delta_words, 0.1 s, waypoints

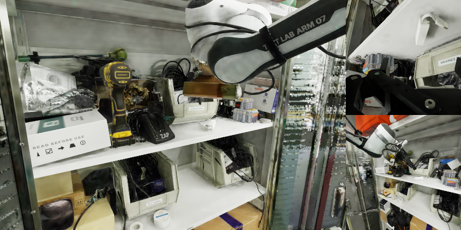R 140 111 668, 23 74 63, -94 0 34, 89. Camera 527, 0 22 98, 100 -1 0

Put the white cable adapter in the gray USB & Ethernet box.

R left 3 down 18 away 16 tipaway 0 close 43
